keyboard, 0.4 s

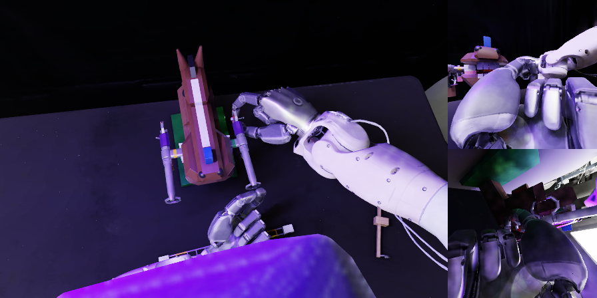R 26 677 385, -81 59 9, 15 35 -93, 9, tips -44 -83 191, -42 -102 195, -27 -77 97, -7 -80 92, 12 -87 82. L 57 643 217, 32 -77 55, 84 50 20, 0, tips -40 88 182, -40 99 188, -27 81 96, -7 82 90, 12 88 79. Camera 798, 0 91 42, 100 0 0

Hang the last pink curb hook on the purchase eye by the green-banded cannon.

R> f2 s5 k8 q1 x9
